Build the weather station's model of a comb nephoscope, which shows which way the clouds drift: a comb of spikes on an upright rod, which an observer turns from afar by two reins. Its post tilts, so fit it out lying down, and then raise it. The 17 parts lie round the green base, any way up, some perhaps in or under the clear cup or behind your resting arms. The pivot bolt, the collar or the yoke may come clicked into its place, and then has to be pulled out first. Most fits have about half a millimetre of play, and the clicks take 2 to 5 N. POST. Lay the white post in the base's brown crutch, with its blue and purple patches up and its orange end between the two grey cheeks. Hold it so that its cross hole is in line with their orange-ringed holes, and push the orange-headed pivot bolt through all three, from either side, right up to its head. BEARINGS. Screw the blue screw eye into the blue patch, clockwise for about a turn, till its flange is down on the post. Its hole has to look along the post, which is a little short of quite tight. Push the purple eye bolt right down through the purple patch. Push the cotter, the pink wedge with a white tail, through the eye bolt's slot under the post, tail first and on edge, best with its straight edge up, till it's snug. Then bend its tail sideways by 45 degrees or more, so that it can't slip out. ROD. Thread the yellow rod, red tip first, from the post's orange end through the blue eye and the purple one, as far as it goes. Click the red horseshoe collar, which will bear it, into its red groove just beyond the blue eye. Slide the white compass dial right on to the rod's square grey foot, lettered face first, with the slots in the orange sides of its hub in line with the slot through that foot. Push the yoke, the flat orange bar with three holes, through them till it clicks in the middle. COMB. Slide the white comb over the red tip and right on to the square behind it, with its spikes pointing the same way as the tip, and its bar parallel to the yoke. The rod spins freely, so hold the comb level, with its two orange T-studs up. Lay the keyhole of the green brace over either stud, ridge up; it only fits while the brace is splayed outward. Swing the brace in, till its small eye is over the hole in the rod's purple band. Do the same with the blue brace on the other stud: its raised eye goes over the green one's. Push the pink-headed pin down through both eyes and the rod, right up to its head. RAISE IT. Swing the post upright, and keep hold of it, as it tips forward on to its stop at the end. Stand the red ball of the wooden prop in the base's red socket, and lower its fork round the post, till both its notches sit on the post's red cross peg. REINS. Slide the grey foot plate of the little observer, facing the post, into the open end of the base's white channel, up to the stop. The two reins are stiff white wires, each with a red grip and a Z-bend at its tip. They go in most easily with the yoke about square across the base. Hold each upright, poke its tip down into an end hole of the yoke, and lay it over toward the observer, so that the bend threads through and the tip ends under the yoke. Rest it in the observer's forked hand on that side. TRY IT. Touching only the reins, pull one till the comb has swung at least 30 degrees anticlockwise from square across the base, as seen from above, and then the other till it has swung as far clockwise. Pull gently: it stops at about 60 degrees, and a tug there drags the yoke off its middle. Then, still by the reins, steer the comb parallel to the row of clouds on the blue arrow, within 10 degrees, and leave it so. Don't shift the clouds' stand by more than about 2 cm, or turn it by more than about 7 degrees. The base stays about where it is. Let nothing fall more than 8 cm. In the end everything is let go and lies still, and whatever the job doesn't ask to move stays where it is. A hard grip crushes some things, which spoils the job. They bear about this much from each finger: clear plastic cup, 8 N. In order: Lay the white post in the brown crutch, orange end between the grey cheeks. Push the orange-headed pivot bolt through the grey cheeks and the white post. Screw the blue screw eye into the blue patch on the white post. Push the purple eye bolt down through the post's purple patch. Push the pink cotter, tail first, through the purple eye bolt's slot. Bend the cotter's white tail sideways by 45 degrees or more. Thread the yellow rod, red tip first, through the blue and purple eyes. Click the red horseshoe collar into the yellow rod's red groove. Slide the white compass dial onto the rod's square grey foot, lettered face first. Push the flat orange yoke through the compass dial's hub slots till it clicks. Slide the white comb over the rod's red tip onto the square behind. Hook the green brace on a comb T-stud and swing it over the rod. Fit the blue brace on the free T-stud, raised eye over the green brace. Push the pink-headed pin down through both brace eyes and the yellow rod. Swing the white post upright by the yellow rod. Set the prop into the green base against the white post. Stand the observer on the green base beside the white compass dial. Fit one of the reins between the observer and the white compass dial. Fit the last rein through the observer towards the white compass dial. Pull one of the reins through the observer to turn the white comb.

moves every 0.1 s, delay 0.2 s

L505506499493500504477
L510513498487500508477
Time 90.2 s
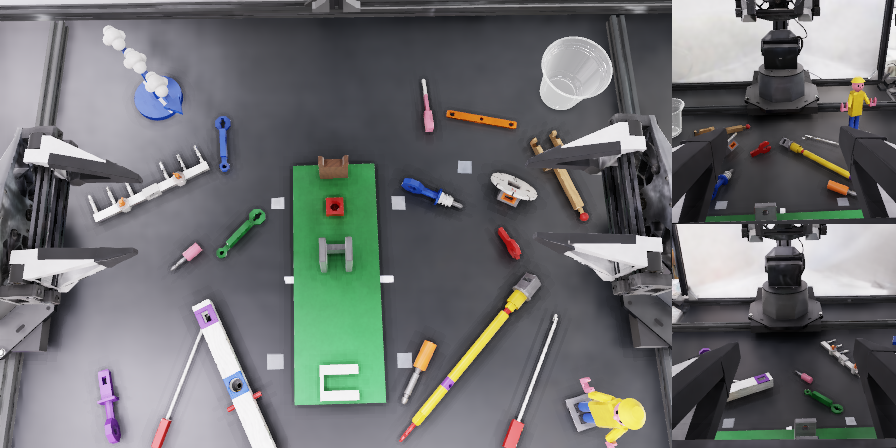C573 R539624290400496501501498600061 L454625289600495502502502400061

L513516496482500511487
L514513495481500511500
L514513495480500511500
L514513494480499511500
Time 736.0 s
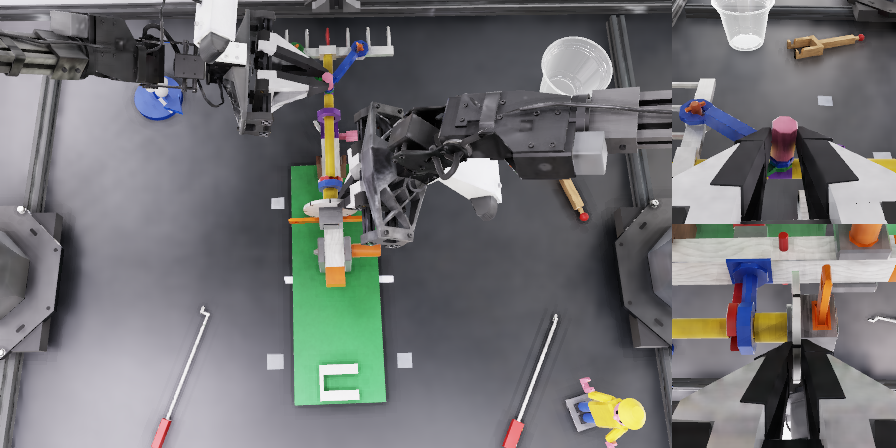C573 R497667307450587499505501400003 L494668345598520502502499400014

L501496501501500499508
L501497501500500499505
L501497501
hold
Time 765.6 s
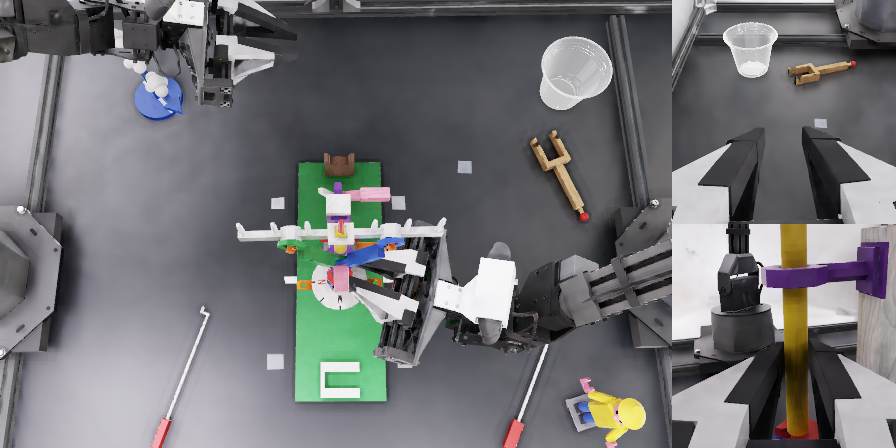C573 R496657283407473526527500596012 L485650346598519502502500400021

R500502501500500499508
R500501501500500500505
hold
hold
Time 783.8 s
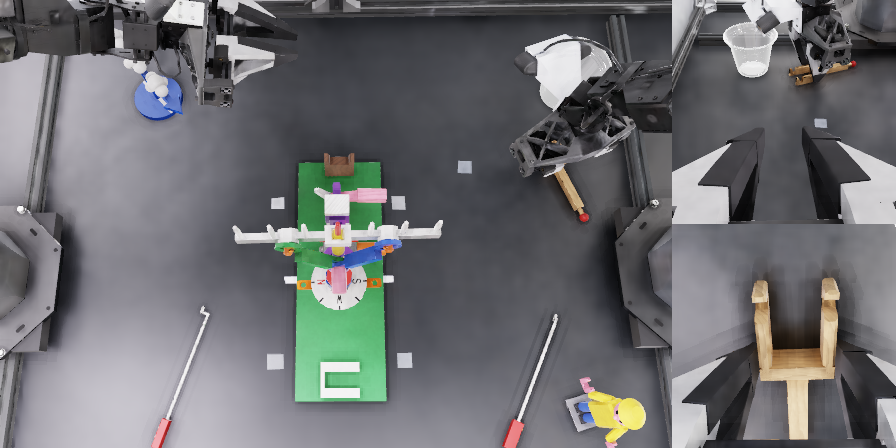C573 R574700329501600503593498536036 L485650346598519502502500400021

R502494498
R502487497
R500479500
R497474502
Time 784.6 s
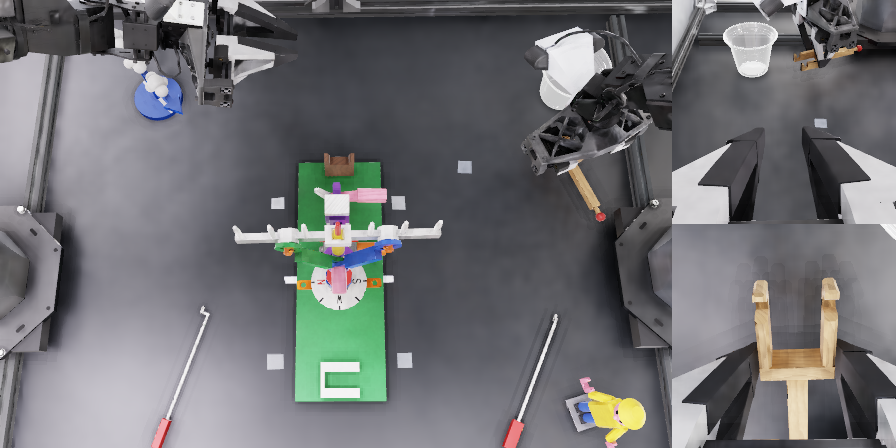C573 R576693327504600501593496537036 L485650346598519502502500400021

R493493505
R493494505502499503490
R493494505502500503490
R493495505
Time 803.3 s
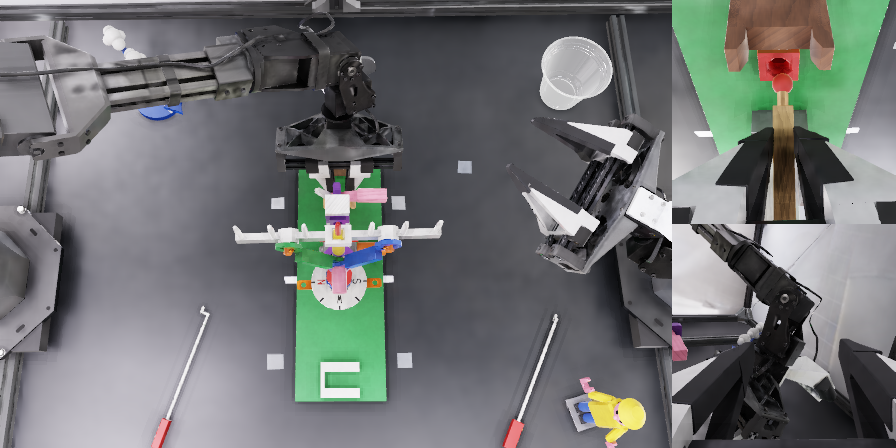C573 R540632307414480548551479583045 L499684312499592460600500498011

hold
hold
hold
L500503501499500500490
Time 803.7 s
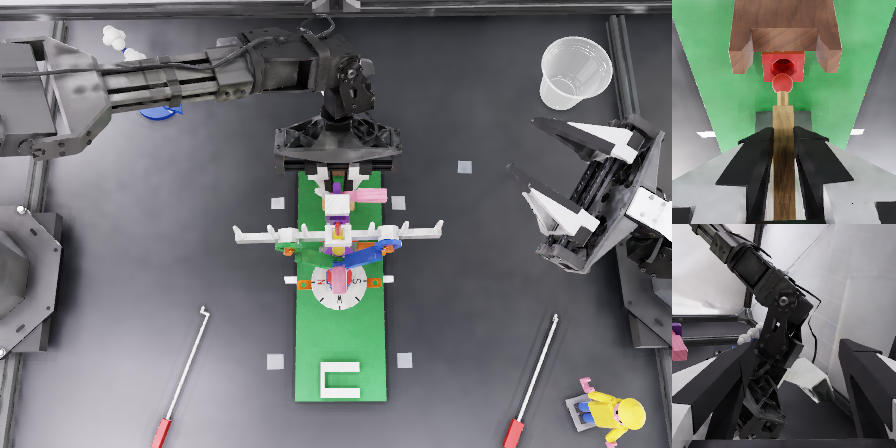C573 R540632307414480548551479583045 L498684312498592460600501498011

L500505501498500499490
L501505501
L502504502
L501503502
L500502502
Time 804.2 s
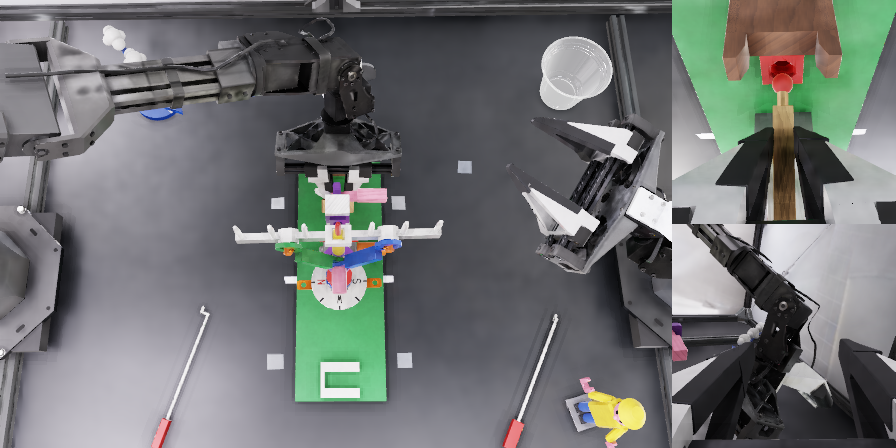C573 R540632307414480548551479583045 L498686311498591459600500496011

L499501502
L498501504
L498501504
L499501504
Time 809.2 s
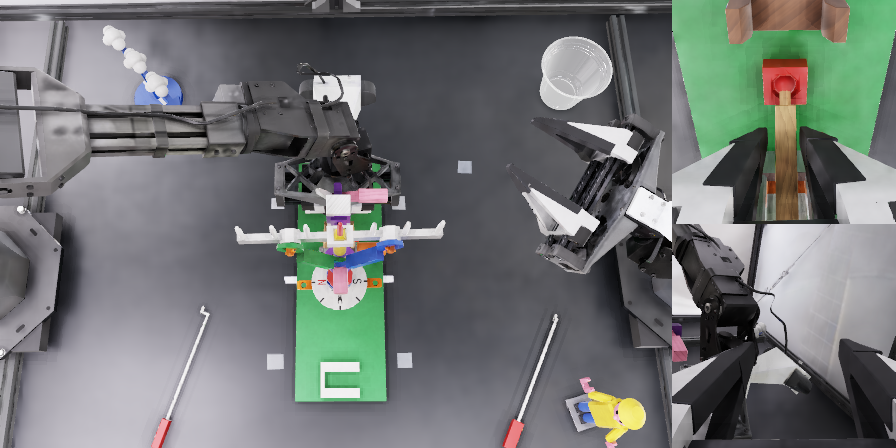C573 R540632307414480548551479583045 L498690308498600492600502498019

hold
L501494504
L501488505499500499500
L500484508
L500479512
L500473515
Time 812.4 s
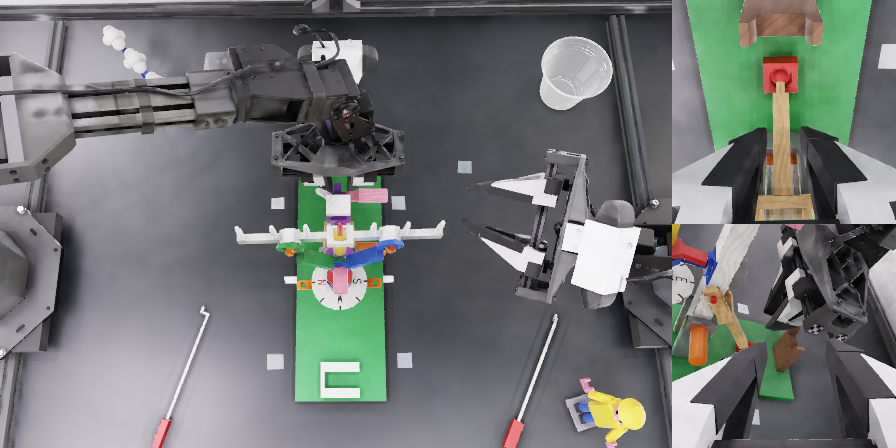C573 R532655299408526529511447584032 L499680313499600491600501498019

R499525490502489482500
R500524489502489482500
R502524488502488483500
R503523487500488484500
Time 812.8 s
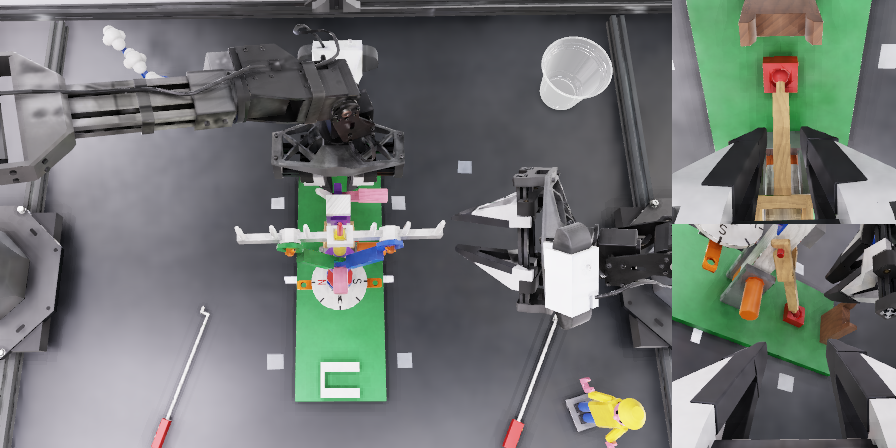C573 R532665295413546517486443581032 L499680313499600491600501498019

R505521487500487484500
R506520487500486485500
R508519487499486485500
R510518486498485485500
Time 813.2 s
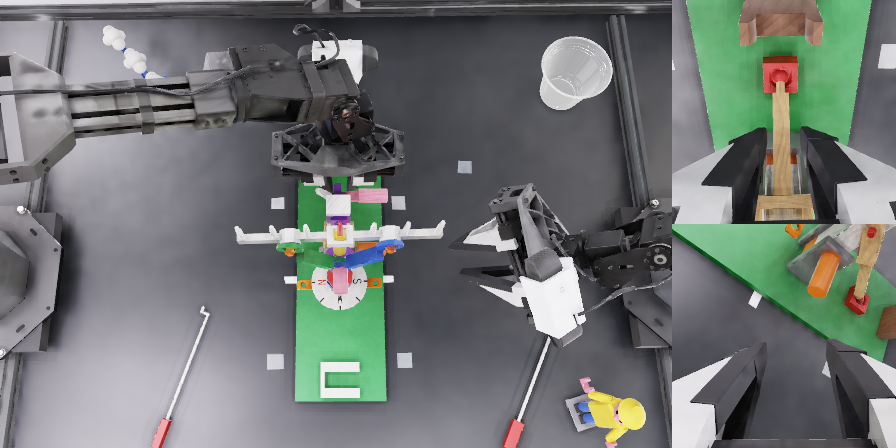C573 R534674290423564504460447574032 L499680313499600491600501498019

R512515485497484486500
R512514485496484487500
R513511484495485487500
R514510484494485487500
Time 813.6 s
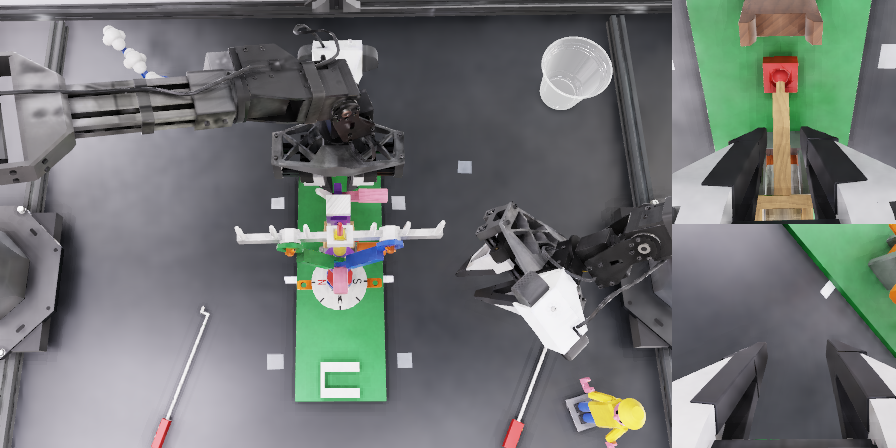C573 R539681284437577489435457563032 L499680313499600491600501498019

R516507484494483488500
R517506484493483489500
R517502484492483490500
R518500483491483491500
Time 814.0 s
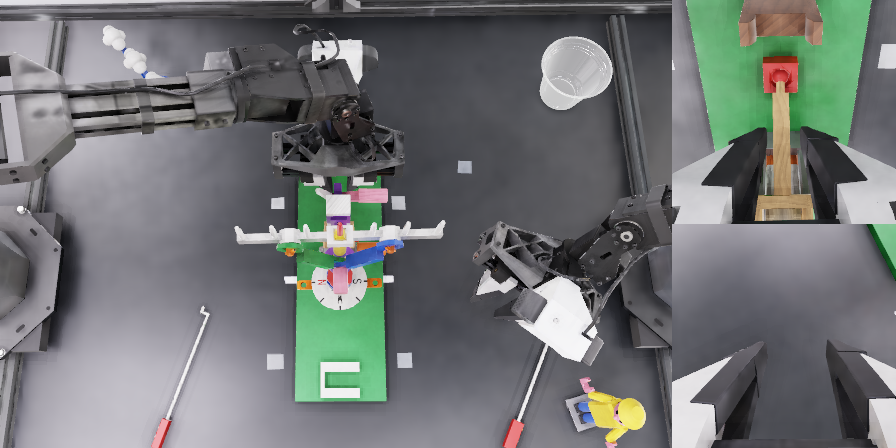C573 R544685278455585473417471548032 L499680313499600491600501498019

R518497484490483491500
R519496484490483492500
R520493485489483492500
R520491485488483493500
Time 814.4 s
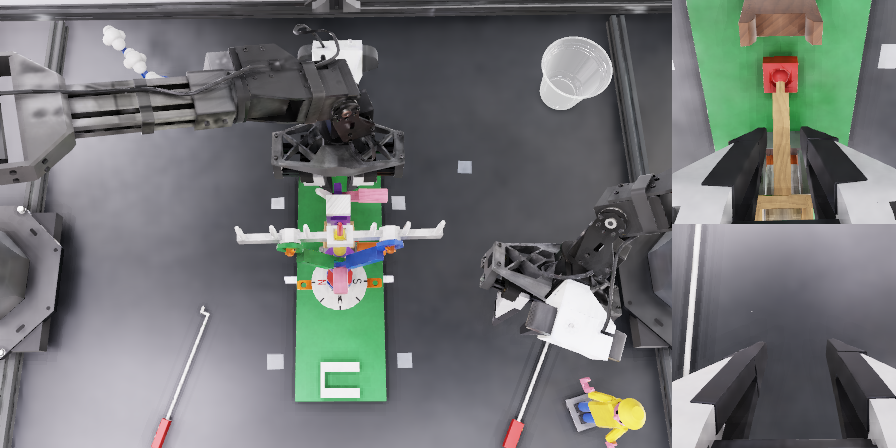C573 R551686273473586456405486529032 L499680313499600491600501498019

R519488486487483494500
R519485487486484495500
R519483488485484495500
R519481489484485495500
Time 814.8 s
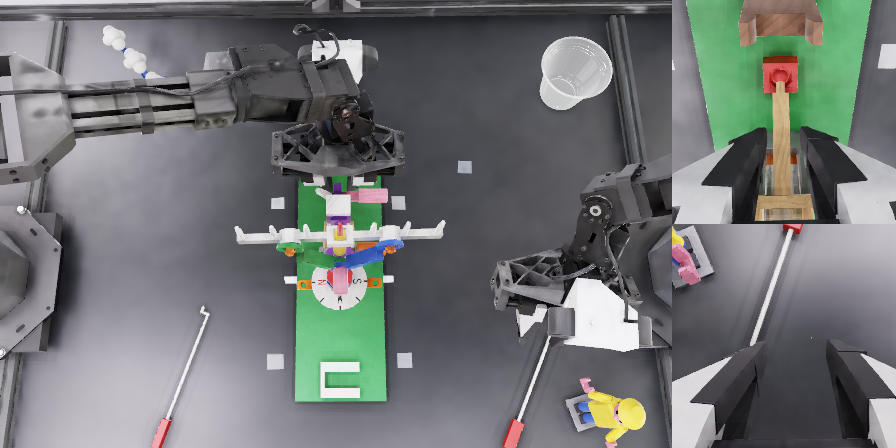C573 R558683268492581441400496508032 L499680313499600491600501498019

R519478490483485496500
R518476492482485497500
R518475493481486498500
R517473494481487498500
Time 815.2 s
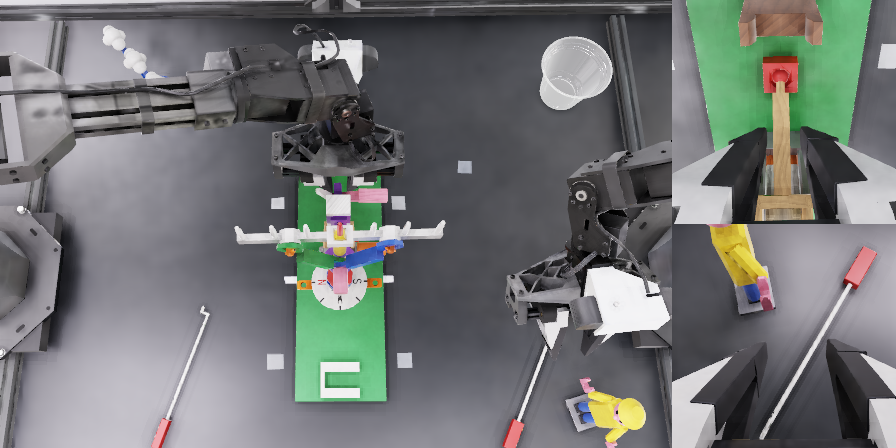C573 R565678264510569428401501487032 L499680313499600491600501498019

R513482491486492498500
R508491489491496499500
R505497489495499499500
R506499488496499499500
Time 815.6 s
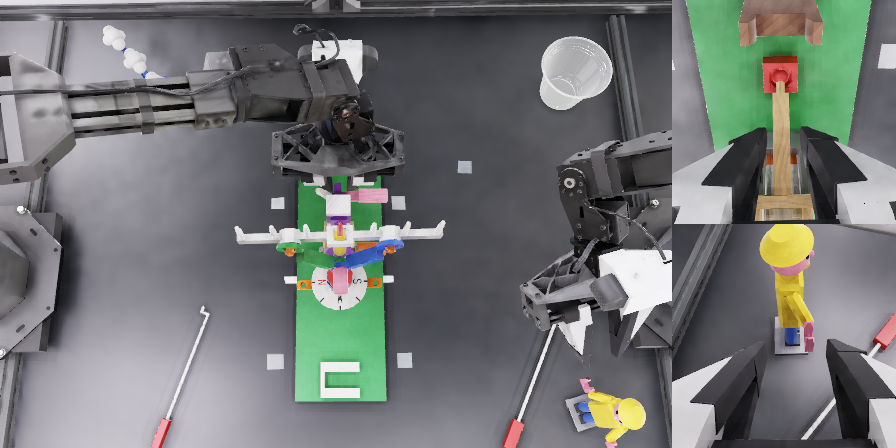C573 R570672262523556420404500473032 L499680313499600491600501498019

R507499488496499499500
R507500489496500499500
R507499489496500499500
R506499490496500499500
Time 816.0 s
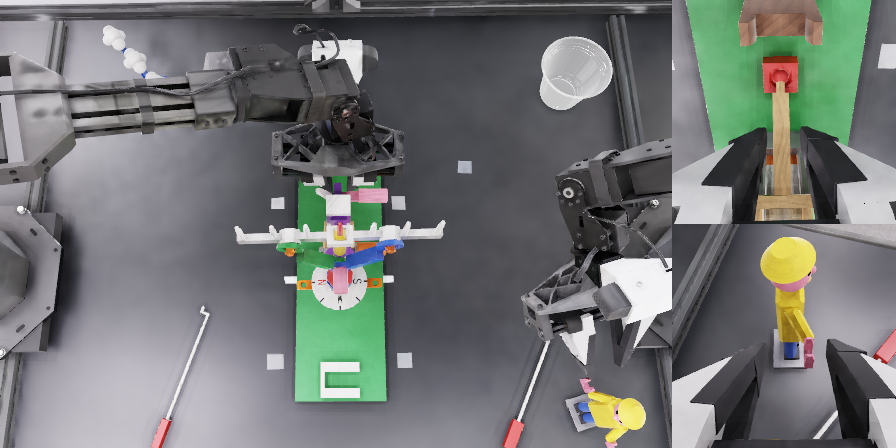C573 R571672259524554419404499471032 L499680313499600491600501498019

R506498493496500498500
R505498495497500499500
R504498496497500499500
R504497496
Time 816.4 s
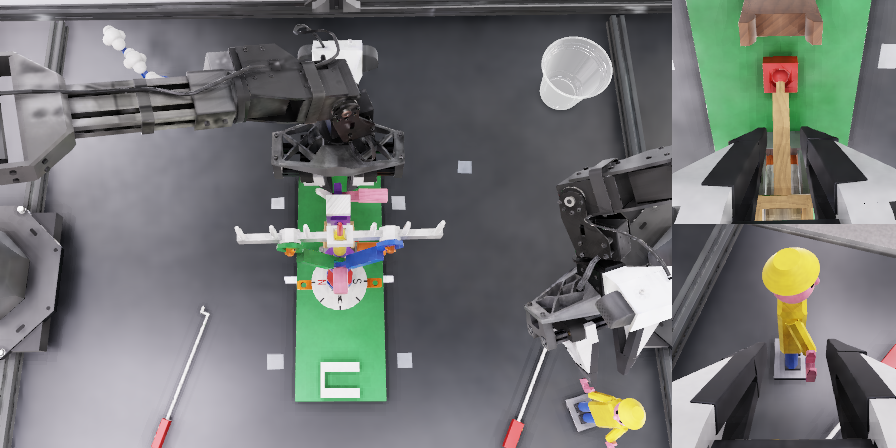C573 R572673257524553419405498470032 L499680313499600491600501498019

R504497497
R504497497
R503497497
R501498499
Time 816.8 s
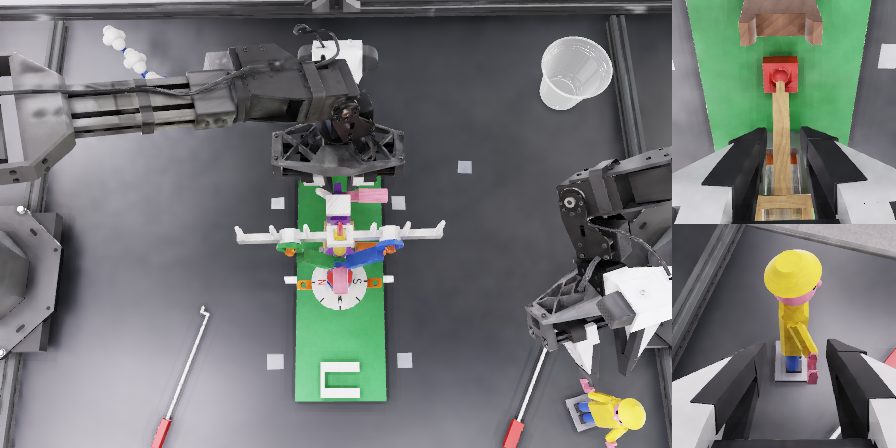C573 R572673257525552418405498470032 L499680313499600491600501498019

hold
hold
hold
hold
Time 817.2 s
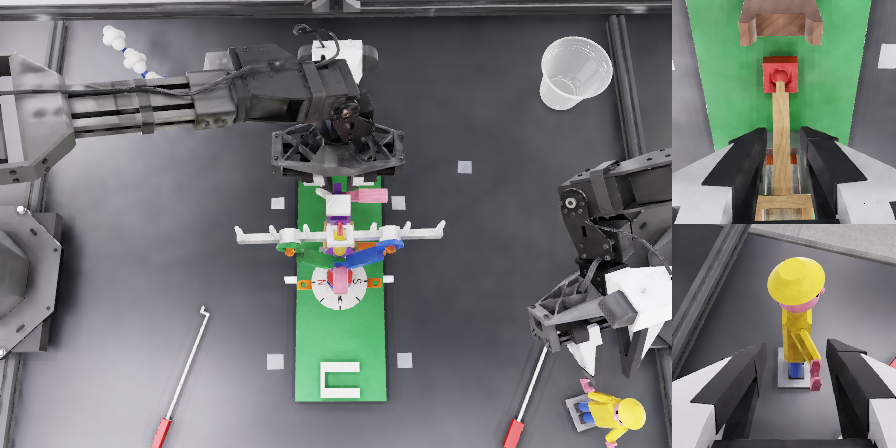C573 R573672257525551417405499470032 L499680313499600491600501498019

hold
R502505492
R504511483500501500500
R505513480
R506513481
R504510485
R504508488
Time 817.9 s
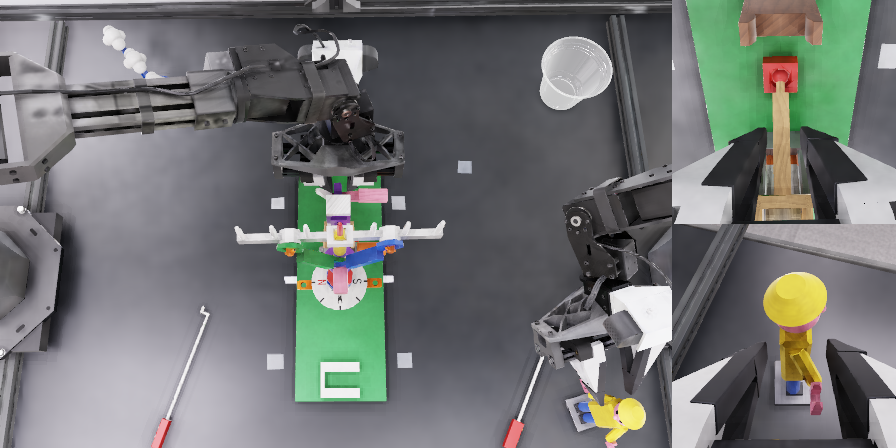C573 R574675252524551417404498471032 L499680313499600491600501498019

R503507491
R502505494
R502504497
R501503498
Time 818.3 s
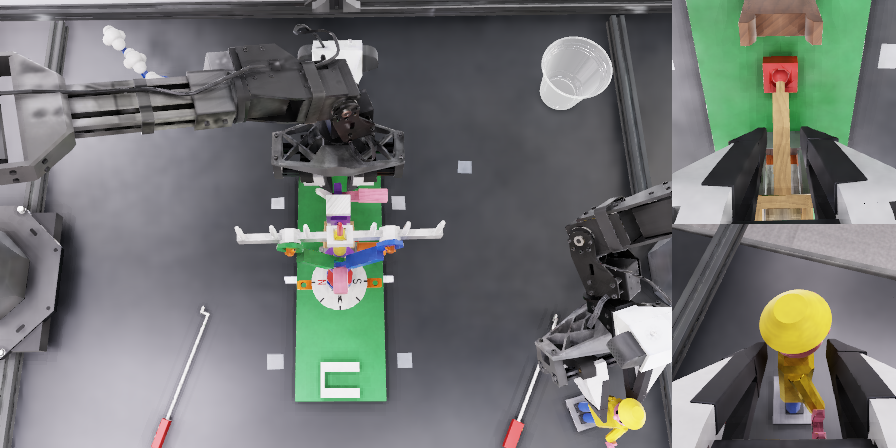C573 R575677248524551417404498471032 L499680313499600491600501498019

R501502499
R501502499
R501502499500500499468
R501502500500500499468
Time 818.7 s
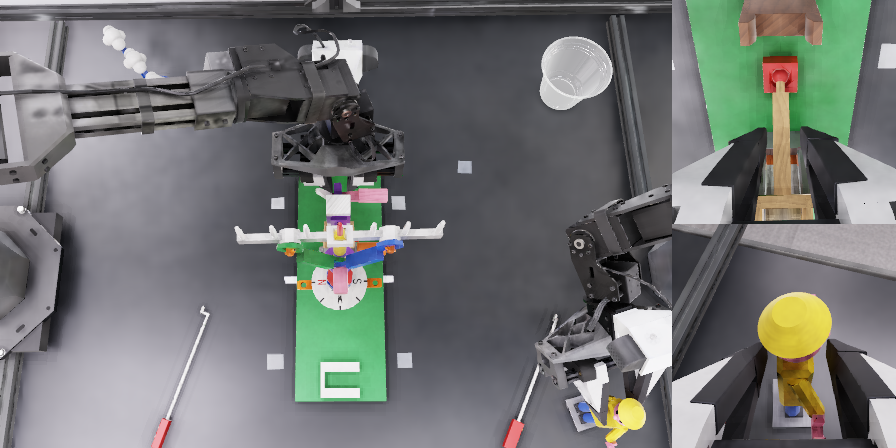C573 R575677247524551417404498471032 L499680313499600491600501498019

R501500500500500500482
R501500500500500500483
R500500500500500500483
hold
R500494500
R500487500
R500479500
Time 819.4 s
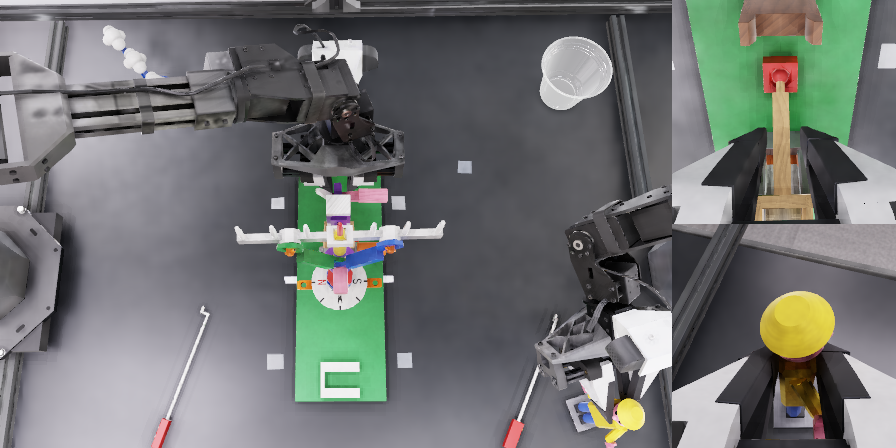C573 R575678247524550417404498471017 L499680313499600491600501498019

R499474500
R497475500
R496476500
R496484500
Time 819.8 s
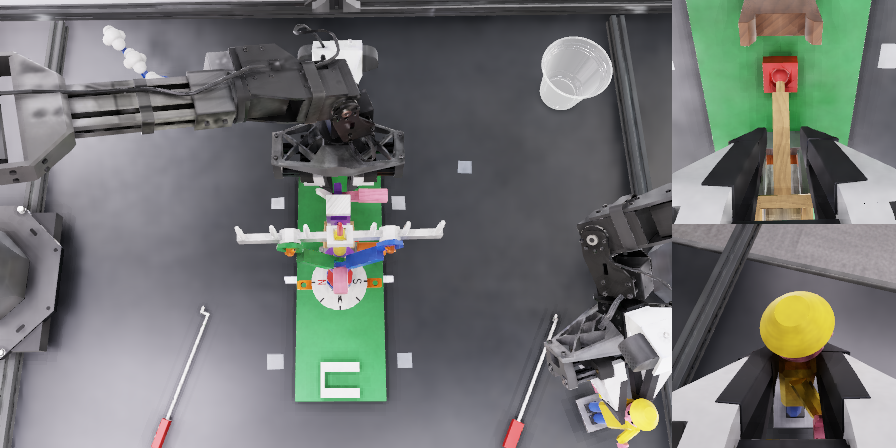C573 R576672247524550417404499471017 L499680313499600491600501498019

R496491500
R496496500
R495496500
R496497500
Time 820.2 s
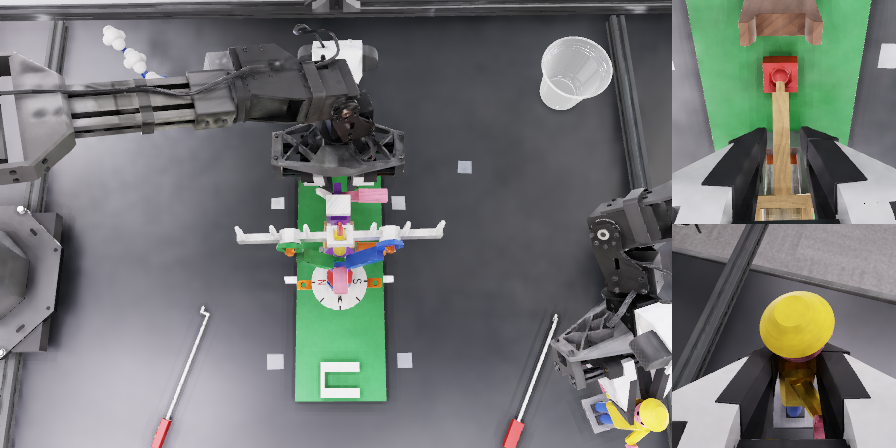C573 R576668247524550417404499471017 L499680313499600491600501498019

R496497500
R497497500
R498498500
R499498500
hold
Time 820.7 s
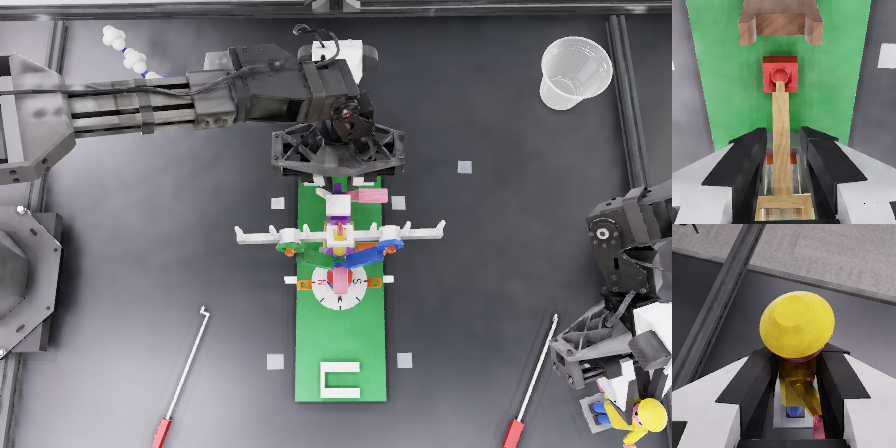C573 R575667247524551417404498471017 L499680313499600491600501498019

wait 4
R489502501503507499490
R479503501506514499490
R471504501508519500490
R469504501508520500490
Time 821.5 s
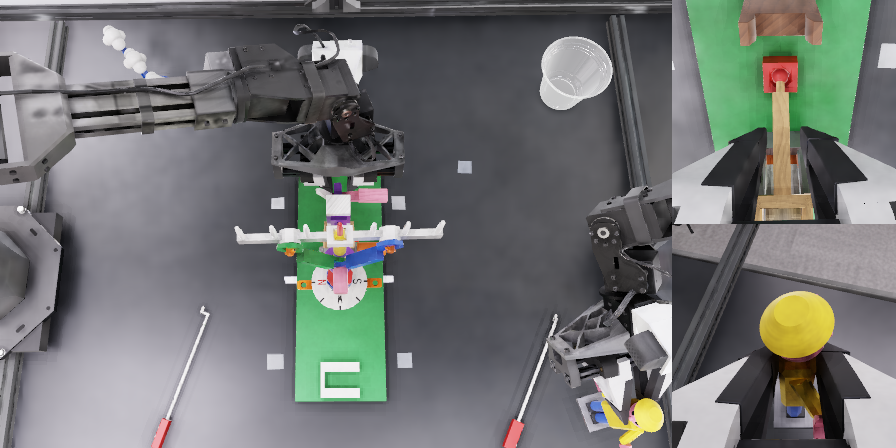C573 R574667247521552417403500476017 L499680313499600491600501498019

R469504502509520500490
R469504502509520500490
R469504501509520500490
R469503502509520500490
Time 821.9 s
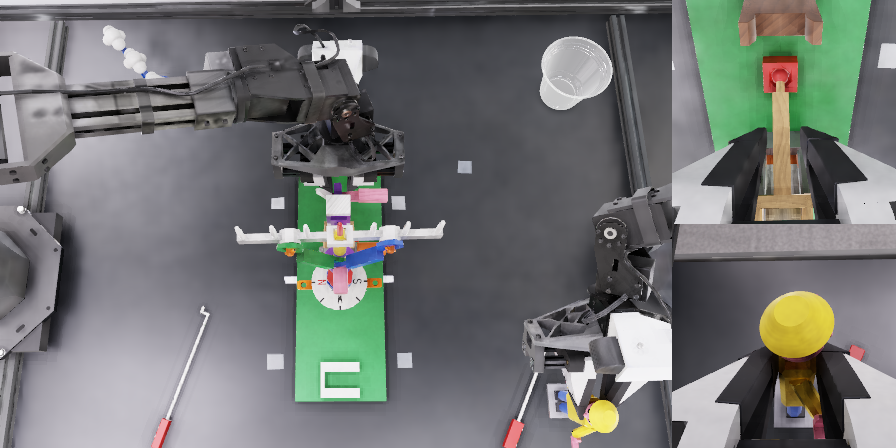C573 R564669248502561421400503501017 L499680313499600491600501498019

R468503502508520500490
R468502503509520501490
R468502503509521501490
R469503502509520501490
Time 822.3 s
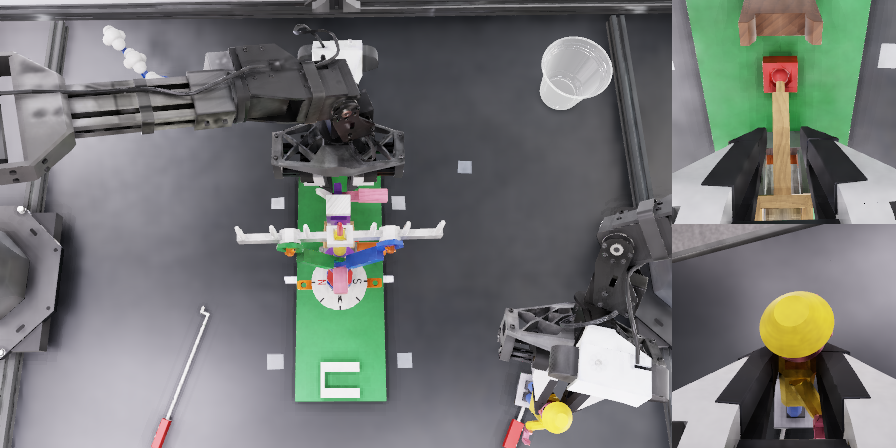C573 R553671248484570430404504527017 L499680313499600491600501498019

R467502502508520502490
R466502502507520502490
R465500501504521504490
R464498499501521506490
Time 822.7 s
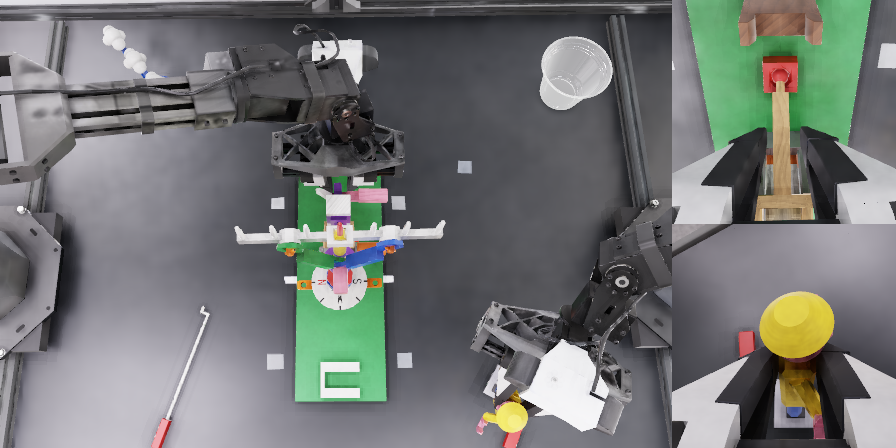C573 R543672249468576444414502551017 L499680313499600491600501498019

R466498500499520508490
R467497500498520509490
R469496502497522508490
R471496503497522508490
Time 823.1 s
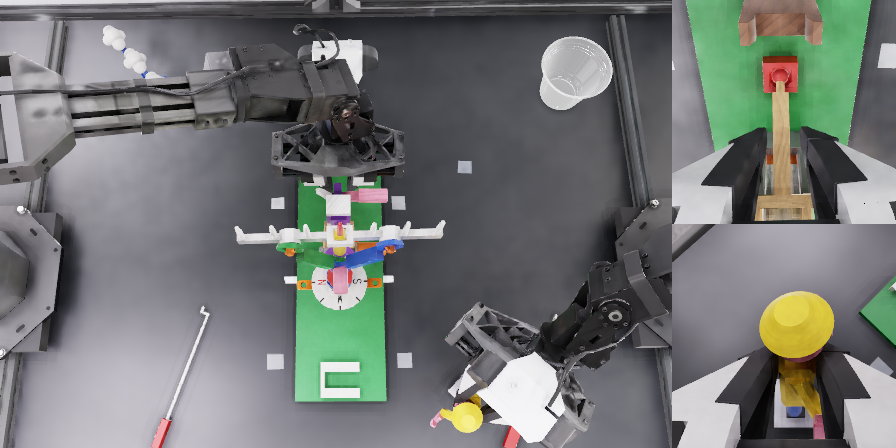C573 R532672248451575455430497571017 L499680313499600491600501498019

R473495505497521509490
R475495506497521509490
R477495508497521509490
R479494509497521509490
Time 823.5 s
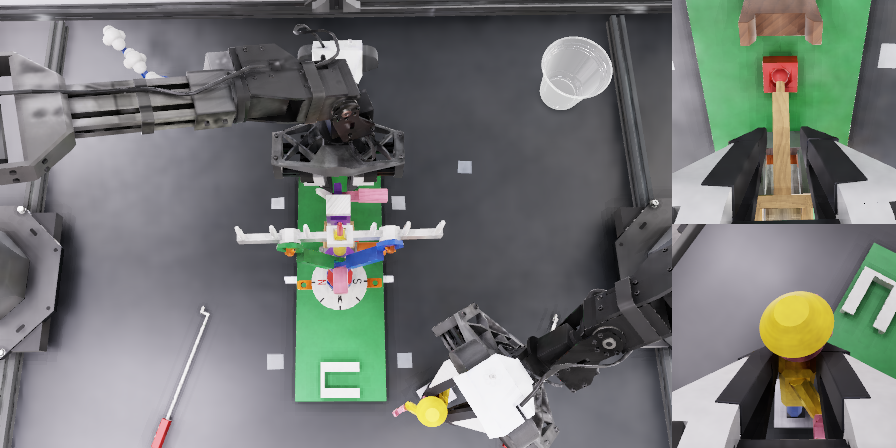C573 R523672249435568467452496588017 L499680313499600491600501498019

R481494511498520510490
R483493512498520510490
R485493513498521510490
R488493513499521511490
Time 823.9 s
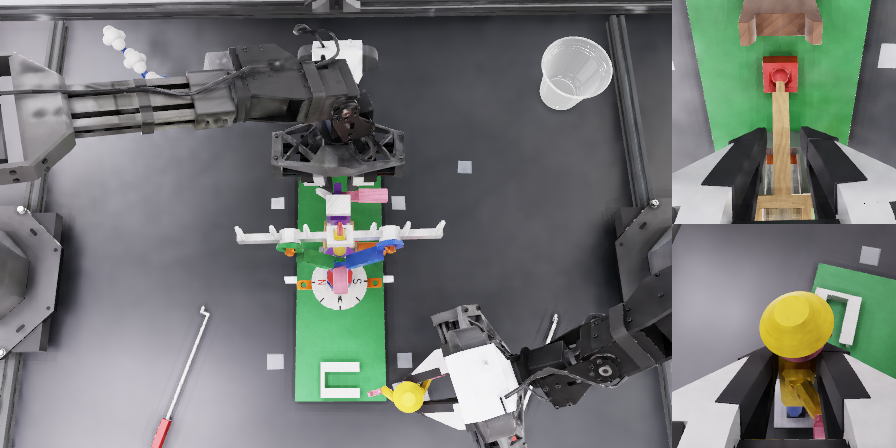C573 R517672251423561483477497597017 L499680313499600491600501498019

R492494509500513508490
R493498504501506505490
R494502503501502503490
R494503502501501503490
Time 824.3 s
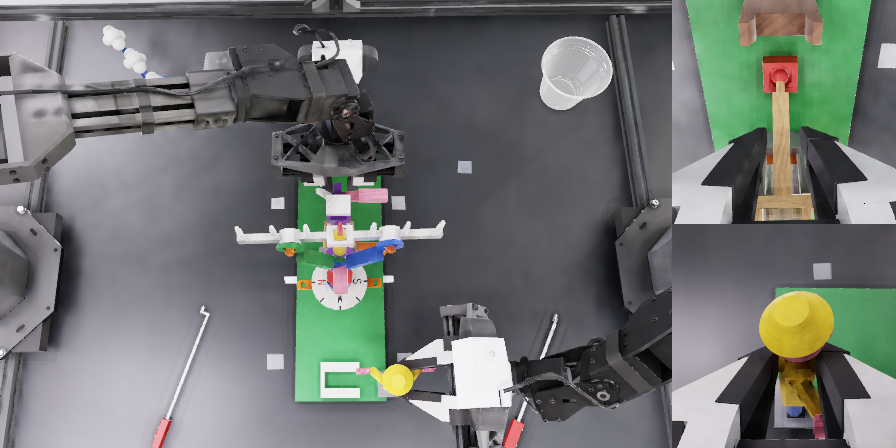C573 R514672255416554499498499600017 L499680313499600491600501498019

R494503502502501503490
R494503503502501503490
R494503503502501503490
R494501503502501503490
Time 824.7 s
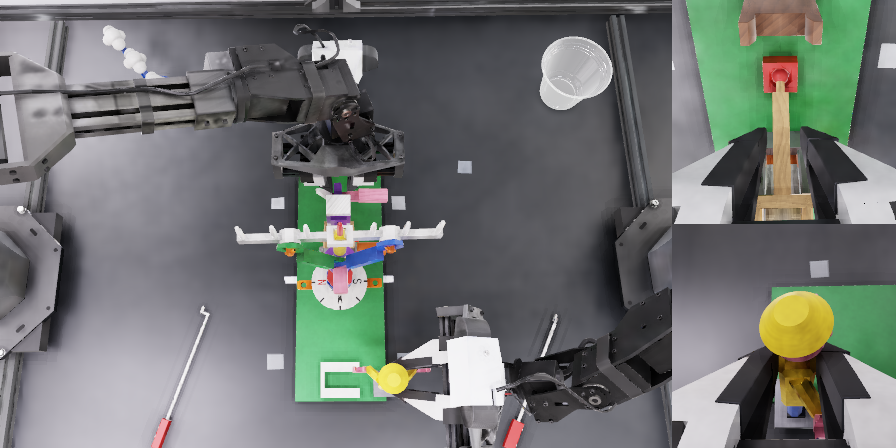C573 R513674255416554500500500600017 L499680313499600491600501498019

R495498503502500503490
R496497502502500503490
R497497503
R497497503
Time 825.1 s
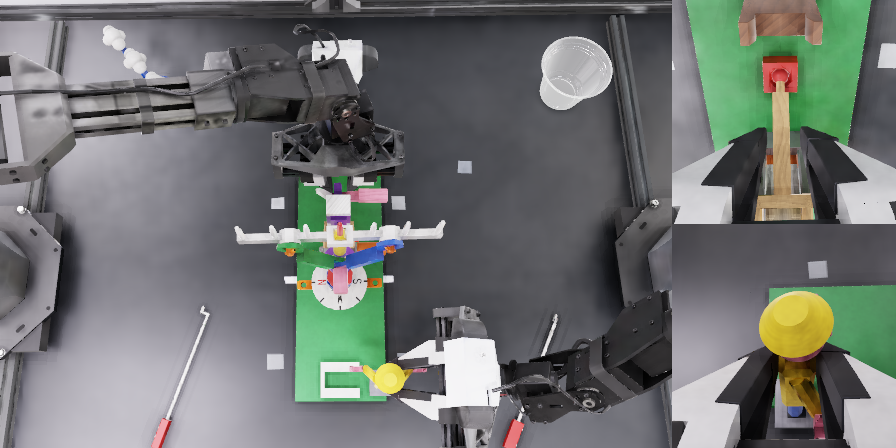C573 R512676255415553501501499600017 L499680313499600491600501498019

R498497502
R498497502
R499497501
R499498501
